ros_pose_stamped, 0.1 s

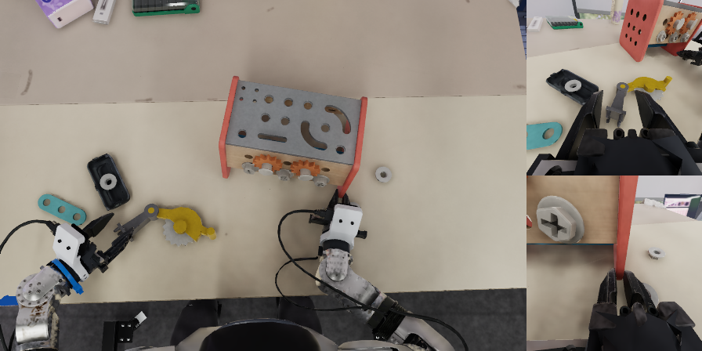R 282 -170 22, 93 -19 -32, -20 -98 0, 11. L 224 246 70, 72 -58 -38, -57 -81 15, 46. Camera 103 -6 847, 26 -1 -97, -2 -100 1
right_pose: {position: {x: 0.2821, y: -0.1698, z: 0.0225}, orientation: {x: 0.810, y: -0.079, z: 0.579, w: 0.059}}
right_gripper: {position: 0.0105}
left_pose: {position: {x: 0.2236, y: 0.2458, z: 0.0703}, orientation: {x: 0.802, y: -0.211, z: 0.511, w: 0.226}}
left_gripper: {position: 0.0458}

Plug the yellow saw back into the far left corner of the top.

right_pose: {position: {x: 0.2821, y: -0.1698, z: 0.0227}, orientation: {x: 0.809, y: -0.079, z: 0.579, w: 0.060}}
right_gripper: {position: 0.0000}
left_pose: {position: {x: 0.2330, y: 0.2351, z: 0.0804}, orientation: {x: 0.844, y: -0.160, z: 0.482, w: 0.175}}
left_gripper: {position: 0.0470}
